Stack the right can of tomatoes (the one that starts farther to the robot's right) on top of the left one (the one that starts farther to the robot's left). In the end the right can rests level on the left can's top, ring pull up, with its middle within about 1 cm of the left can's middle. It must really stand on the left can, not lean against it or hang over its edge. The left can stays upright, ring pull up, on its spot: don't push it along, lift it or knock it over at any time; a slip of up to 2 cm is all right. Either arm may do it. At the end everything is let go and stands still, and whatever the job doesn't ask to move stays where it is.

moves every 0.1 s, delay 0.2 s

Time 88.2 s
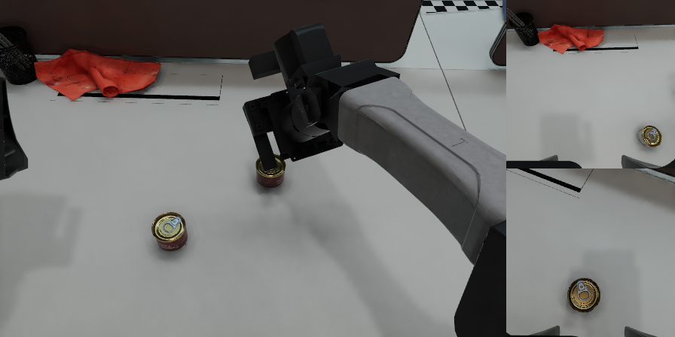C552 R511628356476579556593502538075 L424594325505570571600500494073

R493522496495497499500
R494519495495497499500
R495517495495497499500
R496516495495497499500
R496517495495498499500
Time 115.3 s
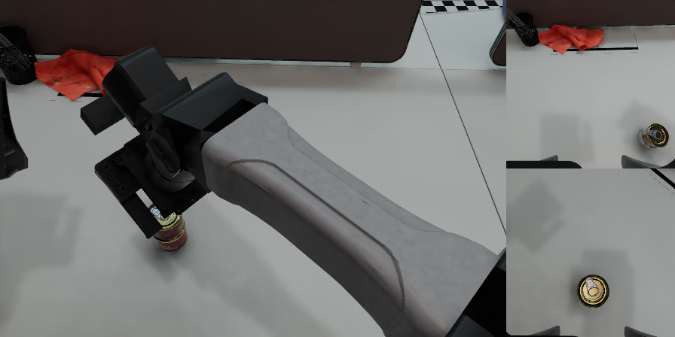C552 R470617324458582538570503571075 L424594325505570571600500494073

done
